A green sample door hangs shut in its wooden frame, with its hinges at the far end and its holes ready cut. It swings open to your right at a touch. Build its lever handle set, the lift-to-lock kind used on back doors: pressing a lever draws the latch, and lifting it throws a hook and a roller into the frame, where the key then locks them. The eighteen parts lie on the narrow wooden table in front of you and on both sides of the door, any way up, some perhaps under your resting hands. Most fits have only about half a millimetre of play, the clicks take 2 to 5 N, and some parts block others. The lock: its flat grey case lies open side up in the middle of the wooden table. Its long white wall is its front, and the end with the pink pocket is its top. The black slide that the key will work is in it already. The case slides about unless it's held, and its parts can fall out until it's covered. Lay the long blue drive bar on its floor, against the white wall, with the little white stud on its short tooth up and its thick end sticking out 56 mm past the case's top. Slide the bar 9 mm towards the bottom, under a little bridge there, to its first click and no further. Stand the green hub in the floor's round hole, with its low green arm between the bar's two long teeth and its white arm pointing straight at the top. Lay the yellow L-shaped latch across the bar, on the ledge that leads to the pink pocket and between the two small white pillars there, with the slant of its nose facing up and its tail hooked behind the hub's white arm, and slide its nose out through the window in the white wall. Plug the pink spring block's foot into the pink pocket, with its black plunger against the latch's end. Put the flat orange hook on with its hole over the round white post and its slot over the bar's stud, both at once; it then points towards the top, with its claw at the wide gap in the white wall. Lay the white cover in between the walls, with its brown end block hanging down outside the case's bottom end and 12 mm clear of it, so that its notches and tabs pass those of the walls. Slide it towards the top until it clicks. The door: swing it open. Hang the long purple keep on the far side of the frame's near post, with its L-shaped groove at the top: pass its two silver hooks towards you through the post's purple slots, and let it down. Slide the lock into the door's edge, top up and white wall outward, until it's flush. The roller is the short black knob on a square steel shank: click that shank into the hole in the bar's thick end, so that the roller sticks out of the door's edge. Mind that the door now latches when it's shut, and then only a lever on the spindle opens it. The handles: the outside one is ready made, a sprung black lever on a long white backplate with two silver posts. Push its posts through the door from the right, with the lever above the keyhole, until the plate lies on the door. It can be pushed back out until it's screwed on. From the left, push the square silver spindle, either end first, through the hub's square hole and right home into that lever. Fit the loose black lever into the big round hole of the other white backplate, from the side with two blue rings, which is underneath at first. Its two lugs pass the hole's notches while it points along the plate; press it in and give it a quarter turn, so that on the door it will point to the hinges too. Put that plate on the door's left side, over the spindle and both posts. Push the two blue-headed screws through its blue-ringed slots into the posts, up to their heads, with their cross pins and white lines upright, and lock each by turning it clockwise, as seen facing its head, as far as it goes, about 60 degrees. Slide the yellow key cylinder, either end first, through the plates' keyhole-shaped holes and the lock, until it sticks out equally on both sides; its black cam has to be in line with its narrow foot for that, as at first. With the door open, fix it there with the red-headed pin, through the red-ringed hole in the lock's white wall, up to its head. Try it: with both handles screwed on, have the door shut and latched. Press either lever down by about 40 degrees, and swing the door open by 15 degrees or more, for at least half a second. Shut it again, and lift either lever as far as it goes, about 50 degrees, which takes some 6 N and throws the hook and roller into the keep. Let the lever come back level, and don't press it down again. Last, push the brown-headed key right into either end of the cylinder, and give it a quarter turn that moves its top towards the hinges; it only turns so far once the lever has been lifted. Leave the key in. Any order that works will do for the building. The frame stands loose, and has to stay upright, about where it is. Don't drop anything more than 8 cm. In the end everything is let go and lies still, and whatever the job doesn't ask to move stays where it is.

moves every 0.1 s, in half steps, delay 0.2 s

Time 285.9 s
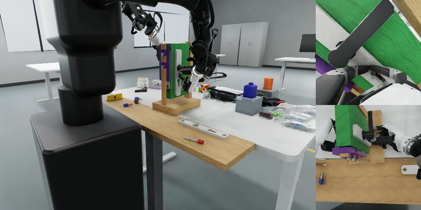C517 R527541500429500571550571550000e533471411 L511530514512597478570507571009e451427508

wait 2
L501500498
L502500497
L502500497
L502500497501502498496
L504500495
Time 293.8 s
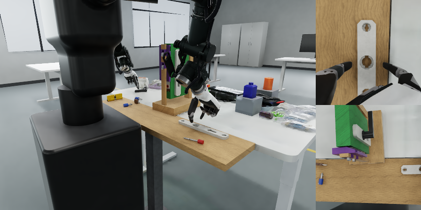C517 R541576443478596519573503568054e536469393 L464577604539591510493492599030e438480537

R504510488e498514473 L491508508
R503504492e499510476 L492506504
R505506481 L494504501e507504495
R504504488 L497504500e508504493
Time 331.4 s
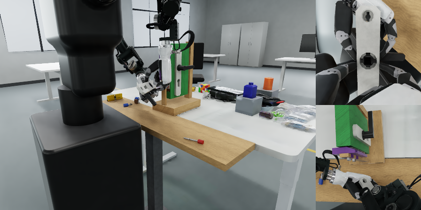C517 R494542456429566525562575479037e528440414 L491546459498473404562575478036e440485533

hold
L498504509497498500518
L499506517497496500518
L503508522497494500511
L501506518
L501502511489486504500
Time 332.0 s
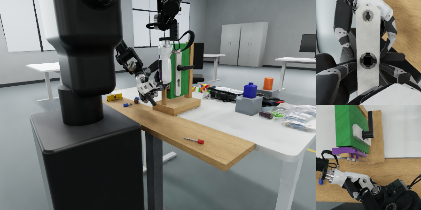C517 R494542456429566525562575479037e528440414 L490547461499472404562575477050e439486533

L505498507481476508500
L502498501480472510500
L502498501480474510500
L502496501478474508500
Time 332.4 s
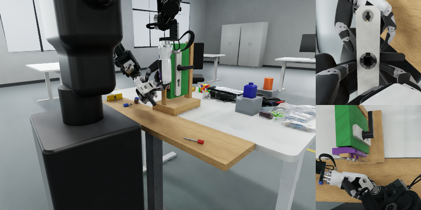C517 R494542456429566525562575479037e528440414 L491547463511464407562575478050e436489534

L503496502478472508500
L503498502478472508500
L503498502478472508500
L502498501478472508500
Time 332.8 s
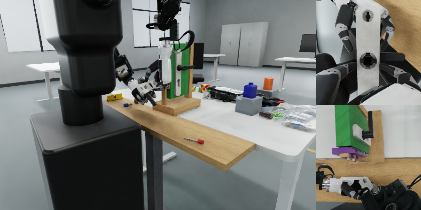C517 R494542456429566525562575479037e528440414 L492546463530452417562576479050e430494535

L502498501478472508500
L502498501478474508500
L503496502480474510500
L502498501488484506500
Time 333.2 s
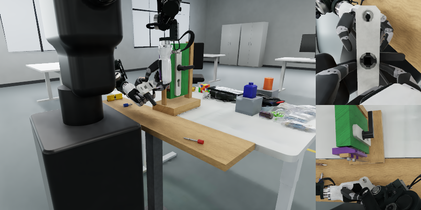C517 R494542456429566525562575479037e528440414 L492546464547443433562576479050e425499534

L500500500495494503500e484510498
hold
hold
hold
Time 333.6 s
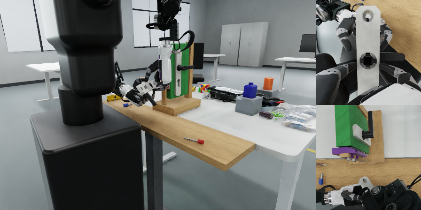C517 R494543456429566525562575479037e528440414 L492545464555440442561577479050e422503533

hold
L502498497
L506498492500500497500
L505498494
hold
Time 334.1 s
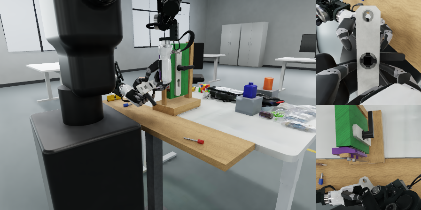C517 R494543456429566525562575479037e528440414 L493545464555440442561577479050e421503533

hold
hold
hold
L502500501500500500460
L502500501500500500460
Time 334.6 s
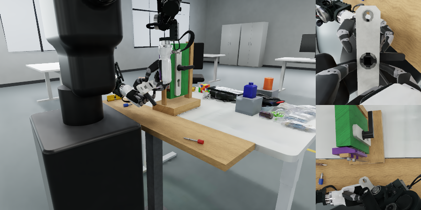C517 R494543456429566525562575479037e528440414 L493545463555440442561576479050e422503532

L500500500500500500468
L500500500500500500468
L500500500500500500468
hold
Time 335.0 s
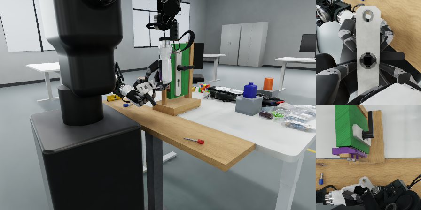C517 R494542456429566525562575479037e528440414 L493545463555440442562576479038e422503532

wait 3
R500500500500500500521
R500500500500500500521
R500500500500500500518
R500500500500500500507
R500500500500500500505
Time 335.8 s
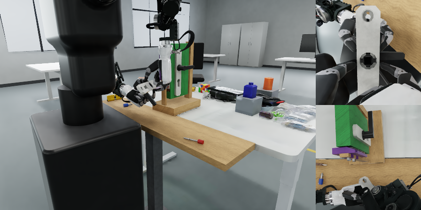C517 R494542456429566525562575479045e528440414 L493545463555440442562576479038e422503532

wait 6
R507492498
R515486494
R526478493
R530474491e481454492
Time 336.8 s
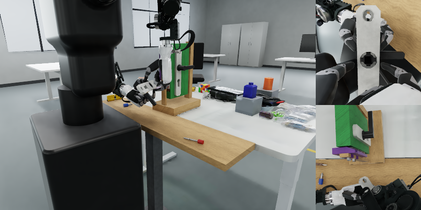C517 R494542455429566525562576479047e528439414 L493545463555440442562576479038e422503532

R539476508512502501500e484458488
R547474534523502500500 Le487506500
R549488544530504504500 Le486508499
R547500550536506506500
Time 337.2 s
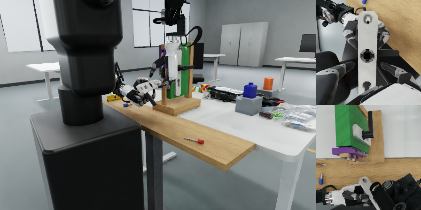C517 R501538455428564528561577483047e527433410 L493545463555440442562576479038e422503532

R543508549535508507475e518526481 L493488509515506497490
R541510548534508509475e516530487 L488474519529510492490
R539508554535506507478 L487464526535512492490
R542510551534506509493 L487464523535512492490
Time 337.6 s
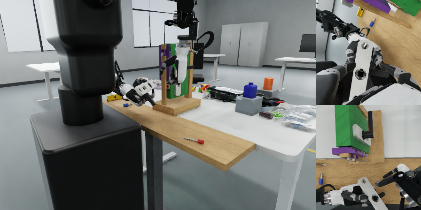C517 R510537466427552545558581501033e530437405 L492544464553443437562577483038e420501535

R540512549534506509489 L489468527537512491490
R541514548534506509493 L491472531537512491490
R540514547534506509493 L494476536537508491490
R540516547532506508500 L497482539537506491490
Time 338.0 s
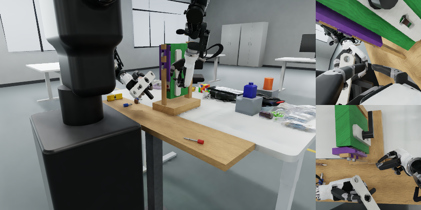C517 R518538477426534558555581521008e533446403 L489539469544459420565576497038e419488543

R536518548532506508500 L499486543537506491490
R536518548534506509500 L503488545537504491490
R526518551531504509500e496588515 L504490549537502491490
R519520553529504508500 L505490552537500491490
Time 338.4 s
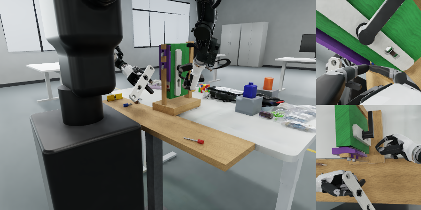C517 R527539488428515568552576539000e535459404 L488536478539480410569571514038e416476547

R495520542516502505500 L508490557539498490490
R472516532 L510488561539498490490
R475502521 L513486564539496490490
R488498509 L514486567539496490490
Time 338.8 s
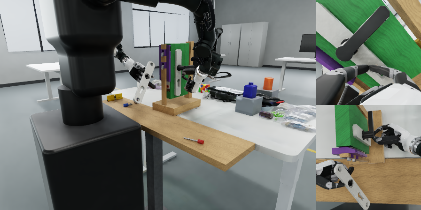C517 R530541497429501570550571550000e534472407 L489535489538502408573560532038e412467549

L514486567537494488490
L514484570537492488490
L514482570537492488490
L514480570536490487490
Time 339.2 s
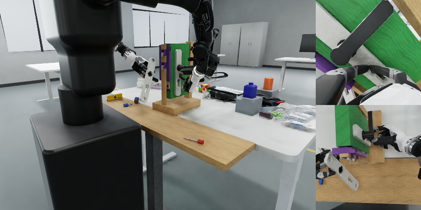C517 R528541499429501570550571550000e533472408 L491533502542524413576544548038e408460549

L514478570536490487490
L512478566533490488490
L511484544520492490490
L509488537516494492490
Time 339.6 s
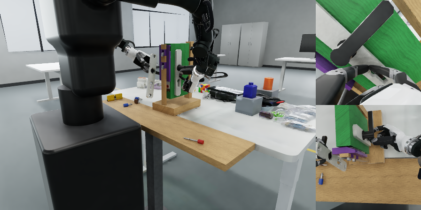C517 R528541499429501570550571550000e533472408 L493530516550540423575523562038e404456549

L509488537518494494490
L509486540518492494490
L508488532515494494490
L505490522511496496490
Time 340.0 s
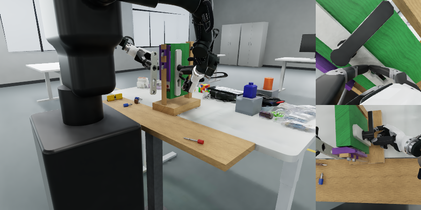C517 R528541499429501570550571550000e533472408 L495528523555547431574512567038e403454549

L510492513508496496490
L515492507508496496490
L516492500505498497490
L516492500505498497490
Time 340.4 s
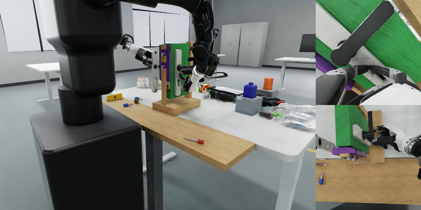C517 R528541499429501570550571550000e533472408 L496527527558550436572505569038e403454549

L516492500505498497490
L516492500505498497490e499512502
L513492500e496514502
L506498502
